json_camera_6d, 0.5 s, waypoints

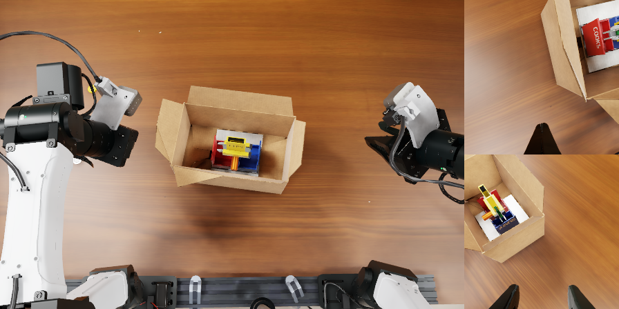R 241 -33 641, -50 -25 83, 70 -68 22, 35. L -193 -19 733, 30 5 95, 90 31 -30, 0. Camera 896, 0 -30 -95
{"right": {"position": [0.241, -0.033, 0.641], "rotation": [-0.506, -0.691, -0.516, 0.703, -0.677, 0.217], "gripper": 0.035}, "left": {"position": [-0.193, -0.019, 0.733], "rotation": [0.311, -0.949, -0.043, 0.902, 0.310, -0.301], "gripper": 0.000}}

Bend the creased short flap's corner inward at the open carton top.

{"right": {"position": [0.371, 0.021, 0.674], "rotation": [-0.104, -0.846, -0.524, 0.984, -0.164, 0.070], "gripper": 0.036}, "left": {"position": [-0.190, -0.016, 0.733], "rotation": [0.327, -0.944, -0.050, 0.892, 0.326, -0.313], "gripper": 0.000}}
